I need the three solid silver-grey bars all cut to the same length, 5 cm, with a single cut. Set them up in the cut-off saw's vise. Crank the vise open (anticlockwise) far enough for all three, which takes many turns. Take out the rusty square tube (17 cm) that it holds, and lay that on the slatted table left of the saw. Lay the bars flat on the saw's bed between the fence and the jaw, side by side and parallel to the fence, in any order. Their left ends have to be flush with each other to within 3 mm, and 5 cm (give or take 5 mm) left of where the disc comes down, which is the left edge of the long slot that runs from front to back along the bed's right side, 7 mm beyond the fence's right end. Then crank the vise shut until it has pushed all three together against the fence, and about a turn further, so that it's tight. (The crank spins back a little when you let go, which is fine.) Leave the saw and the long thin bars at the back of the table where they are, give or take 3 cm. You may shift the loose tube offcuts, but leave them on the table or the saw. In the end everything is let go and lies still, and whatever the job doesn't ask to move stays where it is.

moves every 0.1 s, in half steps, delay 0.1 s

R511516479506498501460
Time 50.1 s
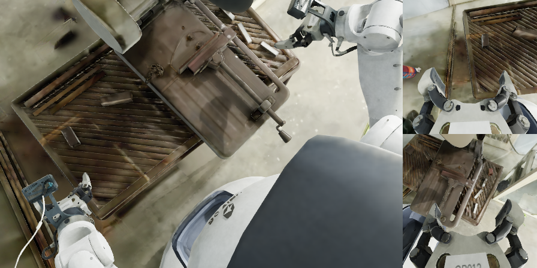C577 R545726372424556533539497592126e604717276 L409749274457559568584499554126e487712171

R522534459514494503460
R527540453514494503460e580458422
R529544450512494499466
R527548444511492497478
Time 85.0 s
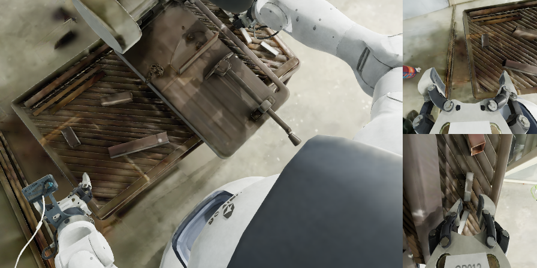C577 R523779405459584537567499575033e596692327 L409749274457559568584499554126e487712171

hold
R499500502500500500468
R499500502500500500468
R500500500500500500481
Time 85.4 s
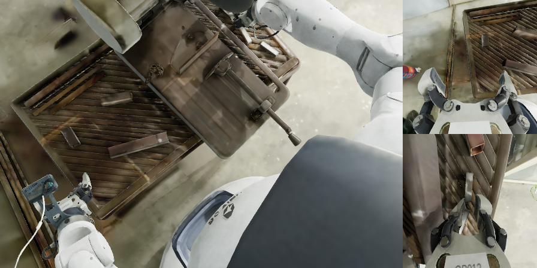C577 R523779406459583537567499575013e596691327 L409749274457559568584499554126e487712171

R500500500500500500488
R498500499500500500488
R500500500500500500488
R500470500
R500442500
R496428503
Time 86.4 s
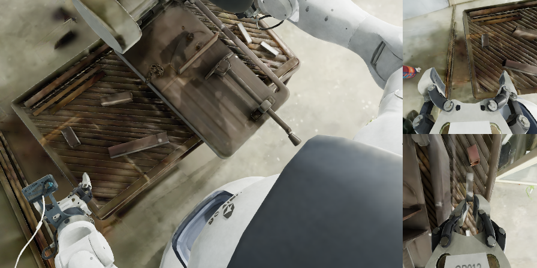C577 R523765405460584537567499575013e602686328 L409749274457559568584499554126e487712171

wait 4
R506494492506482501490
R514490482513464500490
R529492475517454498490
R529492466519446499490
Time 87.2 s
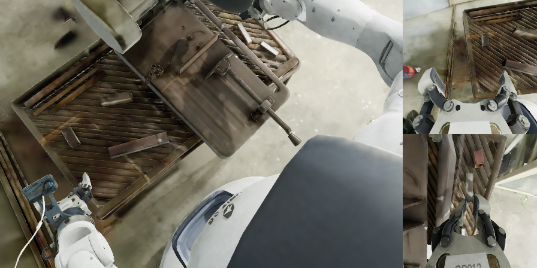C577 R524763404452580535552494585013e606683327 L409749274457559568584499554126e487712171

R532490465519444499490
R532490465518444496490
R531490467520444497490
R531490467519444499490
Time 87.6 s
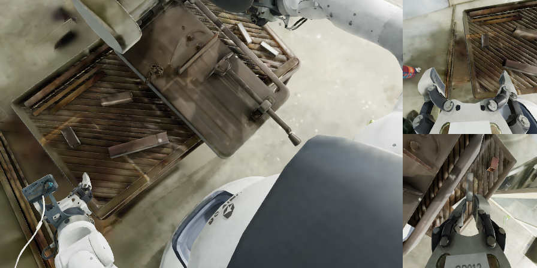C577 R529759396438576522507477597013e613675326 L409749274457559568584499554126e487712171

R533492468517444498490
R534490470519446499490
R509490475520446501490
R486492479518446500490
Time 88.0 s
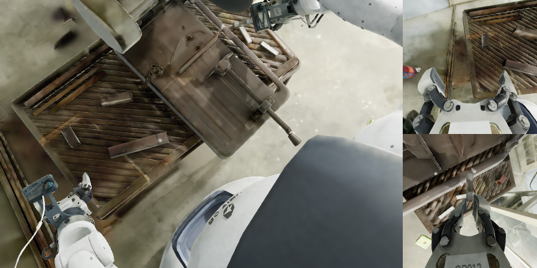C577 R533757390433574507470465589013e615672326 L409749274457559568584499554126e487712171

R461490484520446501490
R453490491520448501490
R445500484509462500490
R445510480502478496490
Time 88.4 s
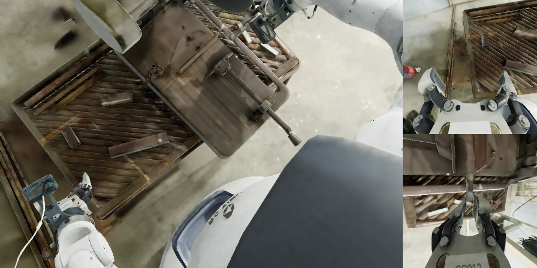C577 R524756385434575489438455564013e607677329 L409749274457559568584499554126e487712171

R452518475497490494490
R459520474492498494490
R481514485494500494490
R496504495
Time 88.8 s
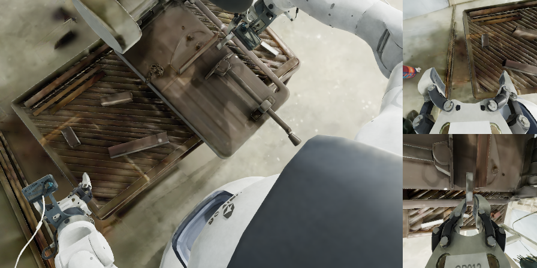C577 R515759379438577483433460562013e601680331 L409749274457559568584499554126e487712171

R503502504
hold
hold
hold
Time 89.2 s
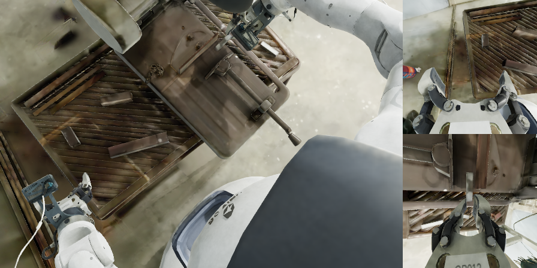C577 R516759380439577483433460562013e600680331 L409749274457559568584499554126e487712171

hold
R496504500
R490508502498502499490
R489510503
R488510505496502498490
R488510505
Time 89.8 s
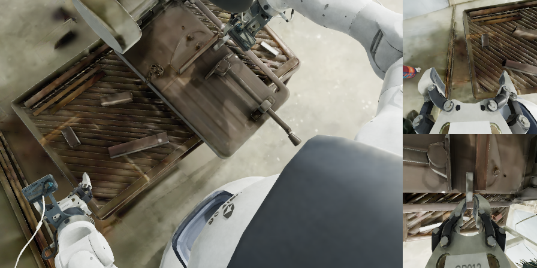C577 R514761380439577483433462564013e598681332 L409749274457559568584499554126e487712171

R486510506496502498490
R494506503
Re497490505
Re502488505
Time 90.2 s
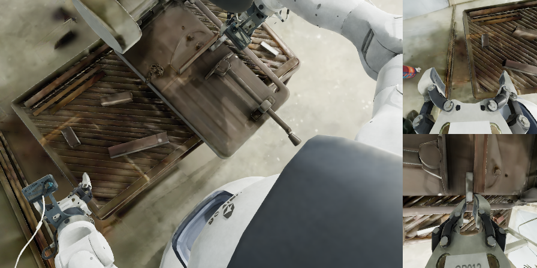C577 R512763380440578482433463565013e595682332 L409749274457559568584499554126e487712171

R503500504
hold
hold
hold
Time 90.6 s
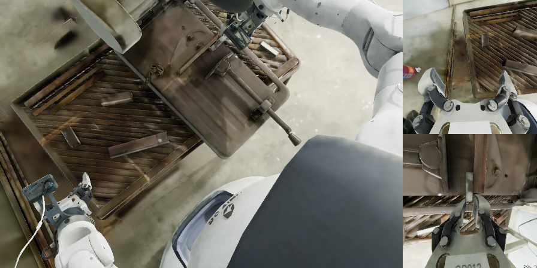C577 R512763381440578482433463565013e595681333 L409749274457559568584499554126e487712171

hold
R499498502500500500514
R499498502500500500514
R500500500500500500511
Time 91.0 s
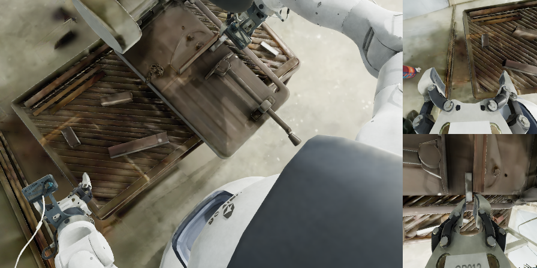C577 R512762381440578482433463565023e595681333 L409749274457559568584499554126e487712171

hold
hold
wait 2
R516496513
R532490529502502501500
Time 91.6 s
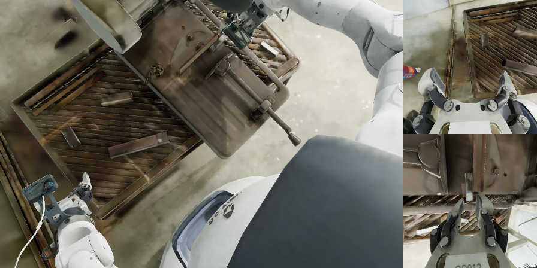C577 R513762381440577481433463564025e597680333 L409749274457559568584499554126e487712171

R561484521500508500500
R580484502498512499500
R571498490492532494500
R550510486486548488500
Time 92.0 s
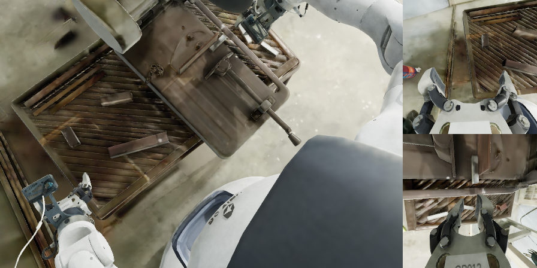C577 R525760385438577487440464572025e604677331 L409749274457559568584499554126e487712171

R540516476484552487500
R536516479483554489500
R539520478484554487500
R540520480484554487500
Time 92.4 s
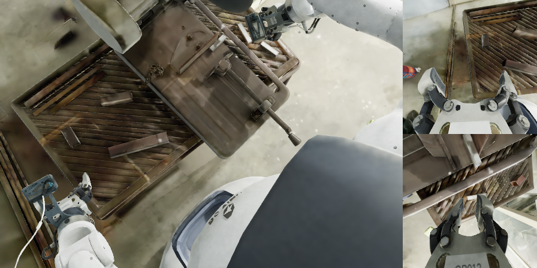C577 R534762383442582503473478594025e615672326 L409749274457559568584499554126e487712171

R541518479484554487500
R540518480484554487500
R538518479483554489500
R537516481483556489500
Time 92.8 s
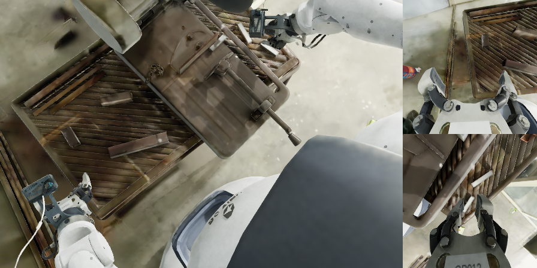C577 R544766380455588517520491598025e621665324 L409749274457559568584499554126e487712171

R537516481484556487500
R533516481486554488500
R527514483487546491500
R524510485489538492500
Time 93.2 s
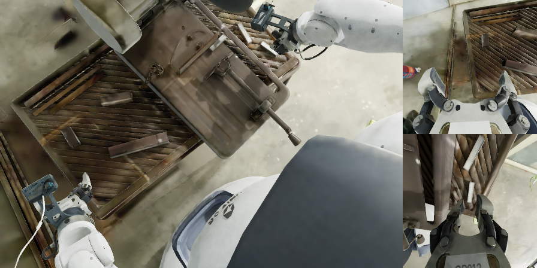C577 R552769377470593522554497584025e622663323 L409749274457559568584499554126e487712171

R513504493493520496500
hold
hold
hold
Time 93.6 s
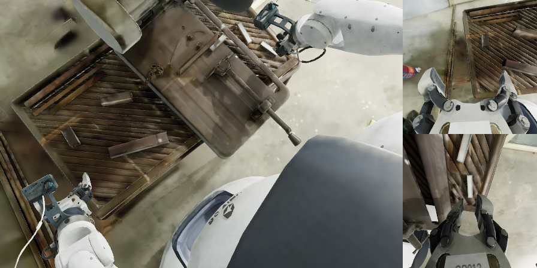C577 R554770375475594522564500577025e622663323 L409749274457559568584499554126e487712171

hold
R502516501
R504532500500496500500
R505540496
R505538498
R503532499
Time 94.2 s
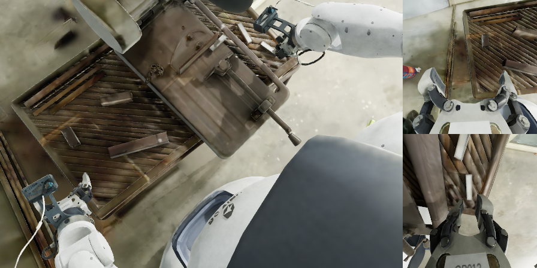C577 R555776376474594521563499578025e621666324 L409749274457559568584499554126e487712171

R501528498
R501516498
R501506498
hold
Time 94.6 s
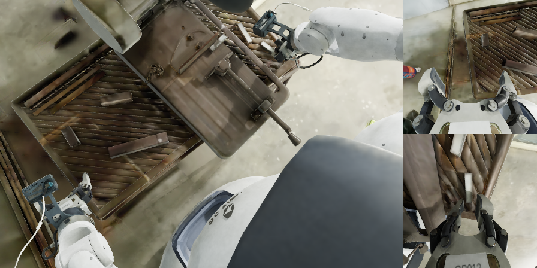C577 R555780375474594521563500578025e619669324 L409749274457559568584499554126e487712171

hold
R500500500500498500475
R500500500500498500475
R500500500500500500487
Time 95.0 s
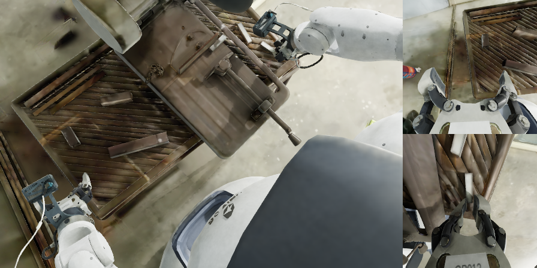C577 R555780375474594521562500578013e620668324 L409749274457559568584499554126e487712171

R500500500500500500488
R500500500500500500488
R500470500
R500442500
R495428504
R492430502
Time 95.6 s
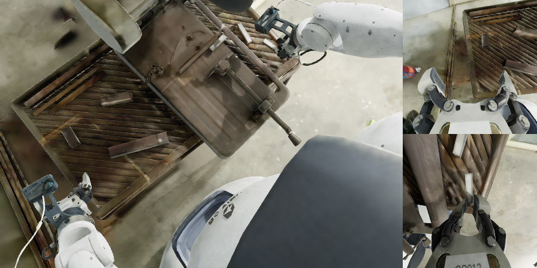C577 R556772375475595521563500578013e621664323 L409749274457559568584499554126e487712171

R495460502
R495484502
R496496498
R496498498
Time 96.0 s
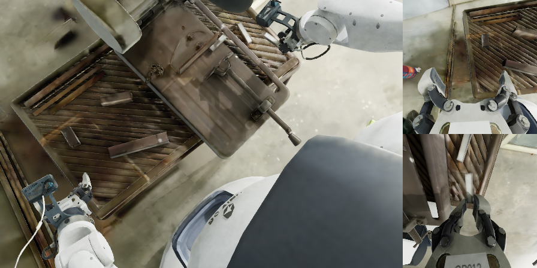C577 R555767376474594521562499578013e623660323 L409749274457559568584499554126e487712171

R496498498
R496498498
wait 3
R489488503507482499490
R481476506513464500490
R473464508517450502490
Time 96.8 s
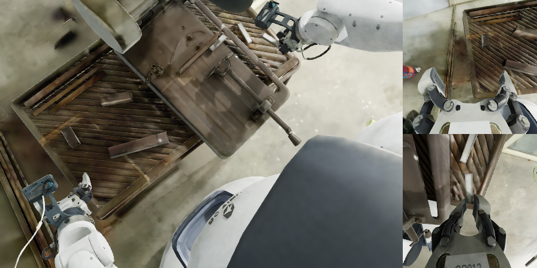C577 R554765376473594522554497584013e623659323 L409749274457559568584499554126e487712171

R470460509520442501490
R464464504520440501490
R462470498521440502490
R454482496521440502490
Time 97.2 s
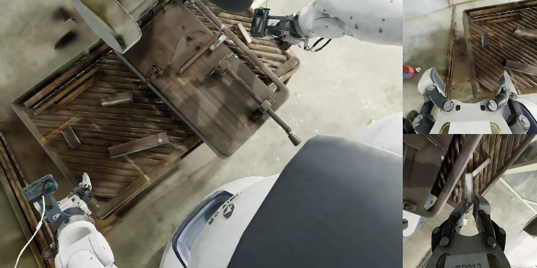C577 R545757377461590520508481598013e623658323 L409749274457559568584499554126e487712171

R451494494520440501490
R445496509519440503490
R448494529520440504490
R447492540520442504490
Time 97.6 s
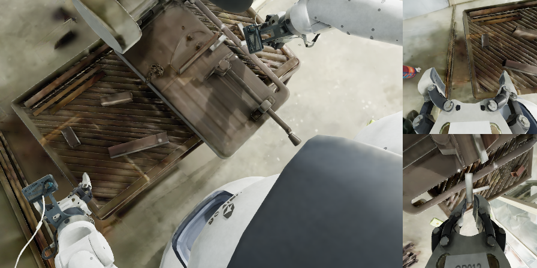C577 R534756378452587513463467587013e620664325 L409749274457559568584499554126e487712171

R447492540520442504490
R445502518510456498490
R448512495498472492490
R451518476490486488490
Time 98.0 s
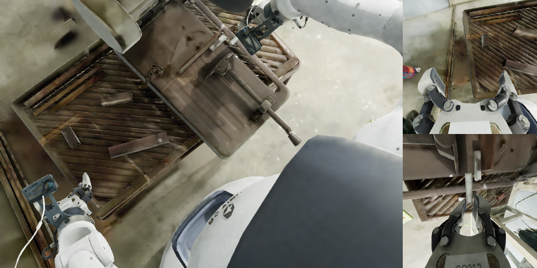C577 R523757381451587502435463566013e611674328 L409749274457559568584499554126e487712171

R462522469485498485490
R479514480490500493490
R494504499
R502502505
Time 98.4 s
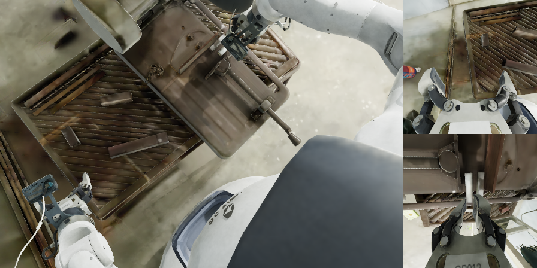C577 R519760376457590495432471567013e605677331 L409749274457559568584499554126e487712171

hold
hold
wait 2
R502506496497500496490
R502512492493502492490
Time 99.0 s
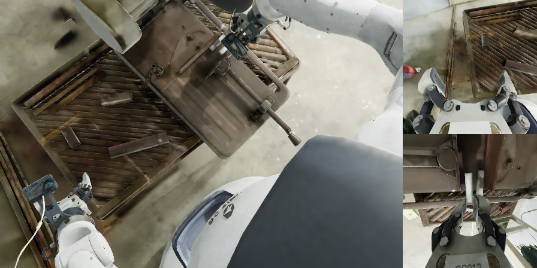C577 R519760376457590495432472568013e604676331 L409749274457559568584499554126e487712171

R502514492491502491490
R503514495491500491490
R505514496491500491490
R504512497492500489490
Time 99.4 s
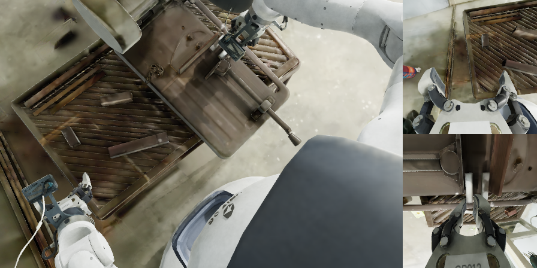C577 R519764374463592488431481570013e600673334 L409749274457559568584499554126e487712171

R503508499495500493490
R503502504
hold
hold
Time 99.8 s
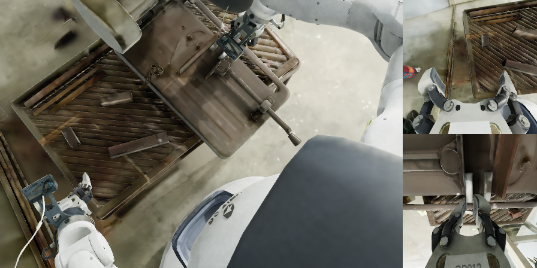C577 R519764374466593487431485571013e597671336 L409749274457559568584499554126e487712171

hold
hold
R499500497
hold
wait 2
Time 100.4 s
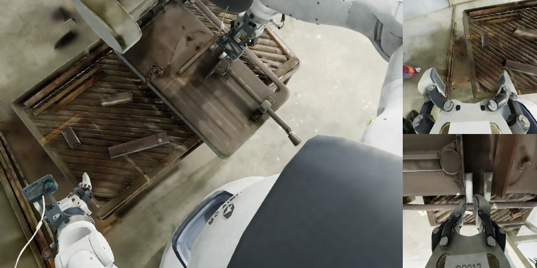C577 R519764374466593486431485571013e597671336 L409749274457559568584499554126e487712171

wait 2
R499500497500500500514
R501500498500500500514
R500500500500500500511
hold
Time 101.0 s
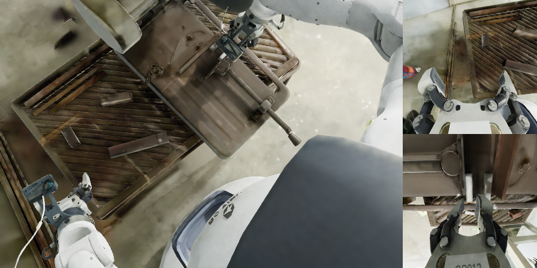C577 R519764374466593486431485570025e597670336 L409749274457559568584499554126e487712171

hold
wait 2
R517496516506498506500
R533490531512496511500
R556486527516506517500
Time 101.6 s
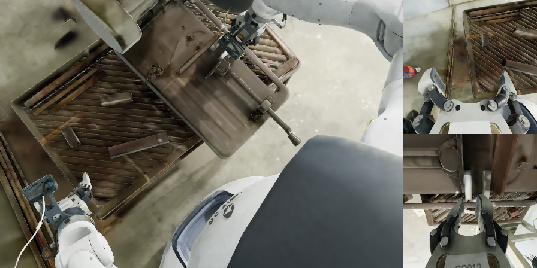C577 R522763377462592490430478568025e601669335 L409749274457559568584499554126e487712171

R565484514519512524500
R549498506501534514500
R520512504483554507500
R504518509479558505500
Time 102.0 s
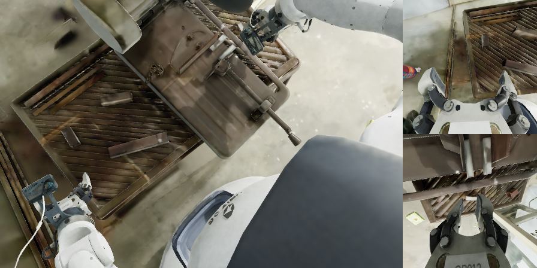C577 R531762381451587503449469580025e612666330 L409749274457559568584499554126e487712171

R510520512479560505500
R510520512479560505500
R509520509478560502500
R508520511478560504500
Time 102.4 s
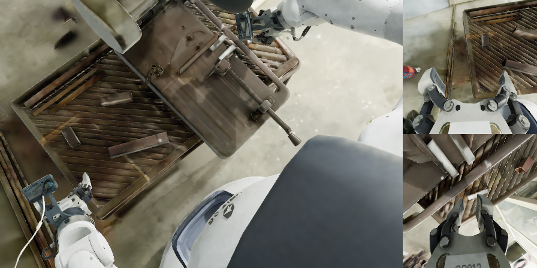C577 R533766384452587513498484599025e612667330 L409749274457559568584499554126e487712171

R504518509478558504500
R508520511478558502500
R504518514479560505500
R505516512482552504500
